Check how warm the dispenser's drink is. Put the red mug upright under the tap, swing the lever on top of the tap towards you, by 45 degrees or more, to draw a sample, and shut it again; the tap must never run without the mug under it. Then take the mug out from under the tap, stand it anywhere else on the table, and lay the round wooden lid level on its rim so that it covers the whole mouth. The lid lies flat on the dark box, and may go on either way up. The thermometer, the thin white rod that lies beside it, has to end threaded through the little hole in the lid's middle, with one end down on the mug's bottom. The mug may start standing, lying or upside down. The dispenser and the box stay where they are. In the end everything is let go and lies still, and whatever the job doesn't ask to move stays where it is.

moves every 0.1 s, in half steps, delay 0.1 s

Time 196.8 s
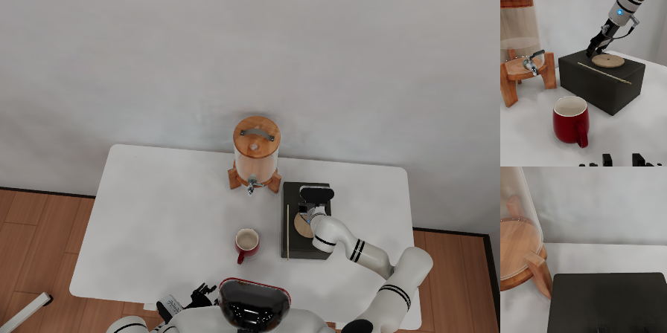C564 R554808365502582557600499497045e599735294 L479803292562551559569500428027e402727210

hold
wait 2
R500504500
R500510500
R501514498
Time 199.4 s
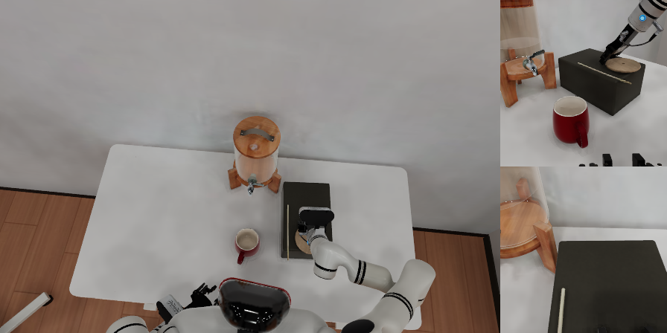C564 R553809349502581558600499498045e602740286 L479803292562551559569500428027e402727210

R501502483
R500502484
R500502490
R499500494
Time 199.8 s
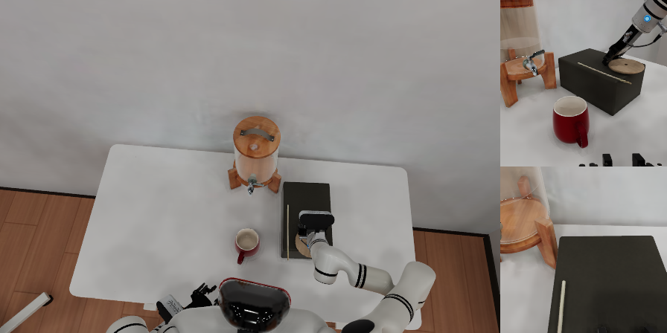C564 R553809347502581558600499498045e602741285 L479803292562551559569500428027e402727210

hold
hold
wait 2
R501484508500496503500
R500466518501494506500
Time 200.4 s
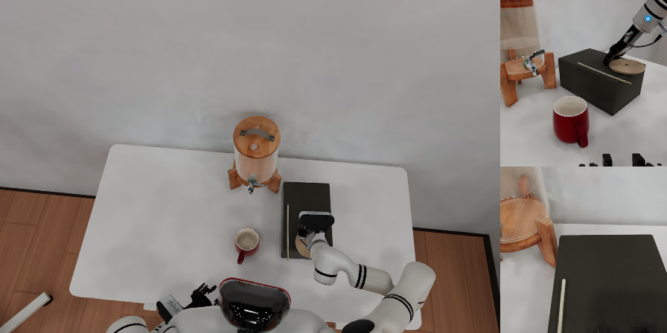C564 R553809346501581558600500499045e603740284 L479803292562551559569500428027e402727210

R502454510513494516500
R502452491521496525500
R511472470517502529477
R514484467518504532477
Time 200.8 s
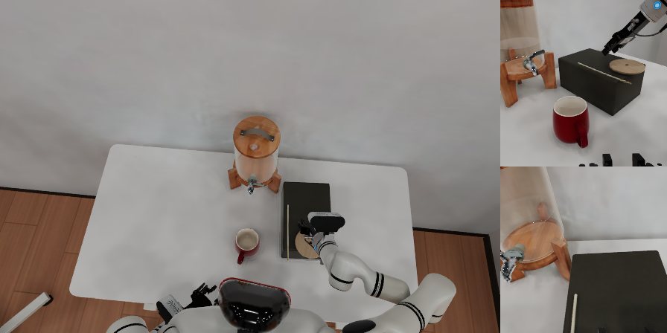C564 R551801347487575565599514503040e611737274 L479803292562551559569500428027e402727210

R516494461515504533486
R516494459515506533500
R514496460512508533500
R516500459509508533500
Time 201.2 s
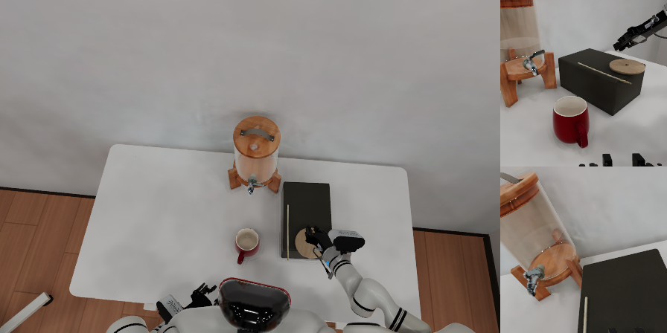C564 R552797340472561574592538503022e616736247 L479803292562551559569500428027e402727210

R514502460509510533500
R513504459509512533500
R510506459505514535500
R507508459504516537500
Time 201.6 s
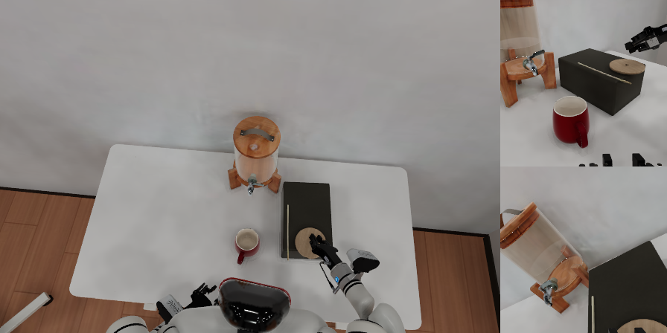C564 R554797332464547580580560501022e608737224 L479803292562551559569500428027e402727210

R509508461505516535500
R509508461505516535500
R509506464502516535500
R509504464502516535500
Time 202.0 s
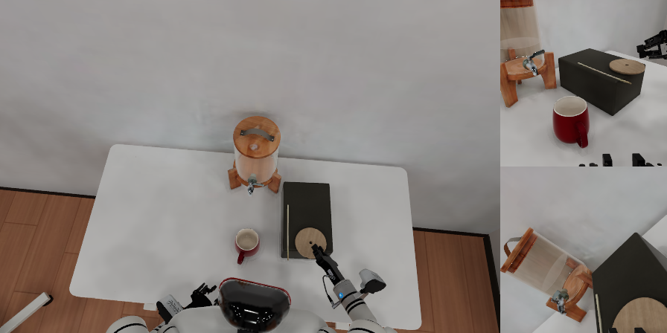C564 R555798324462535586562579495022e596739211 L479803292562551559569500428027e402727210

R509504464505516535500
R510506462505516535500
R508512468505516535500
R506516474505514535500
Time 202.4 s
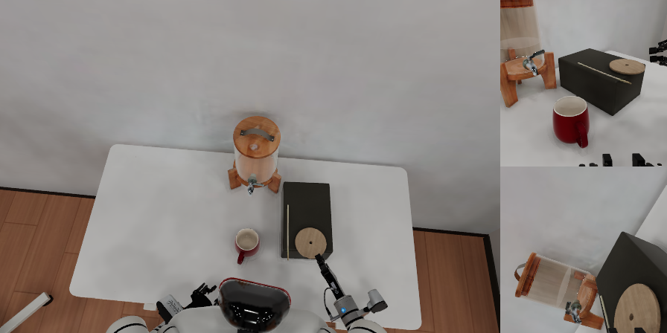C564 R557799317464522591539592493022e588741207 L479803292562551559569500428027e402727210

R504524485505512535500
R503526497506510531500
R499520502506508521500
R497514503506506515500
